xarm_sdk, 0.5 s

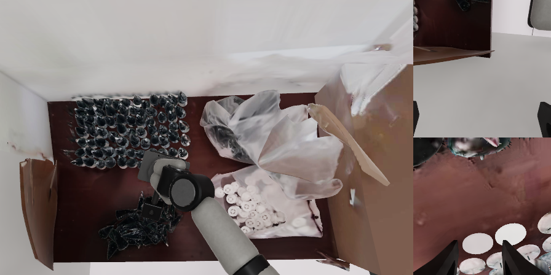R 526 20 15, 23 7 -97, 24 96 12, 34. L 233 206 329, 28 -1 -96, -96 -1 -28, 89. Camera 433 -91 846, 20 2 -98, 2 -100 -2
right.set_servo_cartesian([526.0, 20.0, 15.1, 172.8, 11.7, 164.3])
right.set_gripper_position(319)
left.set_servo_cartesian([232.6, 206.5, 329.1, -163.9, -0.8, -89.5])
left.set_gripper_position(842)

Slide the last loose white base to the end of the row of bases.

right.set_servo_cartesian([479.2, -16.6, 40.3, 175.3, 9.3, 164.6])
right.set_gripper_position(241)
left.set_gripper_position(840)
